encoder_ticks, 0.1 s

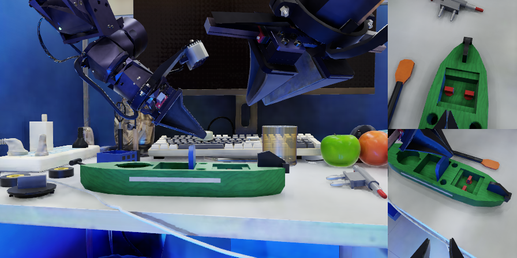R joints 55 65 35 -8 27 18, 256 -83 131, 75 30 -58, 38 -93 0, 17. L joints -27 119 88 -23 41 44, 408 -23 90, 9 -80 -60, -99 -12 2, 0. Camera -33 -16 111, 100 0 -4, 0 -100 0
2674,2787,2445,1959,2359,2256,17,1737,3403,3054,1790,2515,2549,0

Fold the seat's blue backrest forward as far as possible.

2674,2787,2445,1959,2359,2256,16,1733,3401,3064,1782,2529,2558,0
